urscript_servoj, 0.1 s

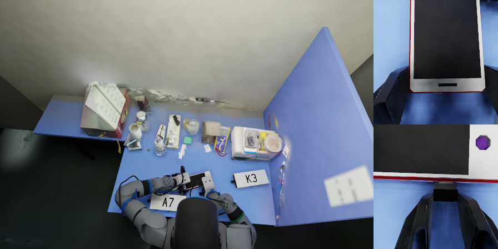R joints -13 -20 31 -30 80 66 -65, 207 -57 17, 48 18 -86, 35 -94 0, 23. L joints -54 64 -82 -19 -55 27 -6, 226 48 15, 21 -59 -78, -94 -34 1, 69. Camera 6 42 1026, 50 2 -87, 8 -100 2
servoj([-0.2340, -0.3563, 0.5420, -0.5222, 1.3904, 1.1522, -1.1322]) # right
rq_move(183) # right
servoj([-0.9482, 1.1241, -1.4294, -0.3241, -0.9637, 0.4684, -0.1039]) # left
rq_move(40) # left

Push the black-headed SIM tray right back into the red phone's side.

servoj([-0.2614, -0.3507, 0.5270, -0.4948, 1.4066, 1.1553, -1.1232]) # right
rq_move(215) # right
rq_move(75) # left
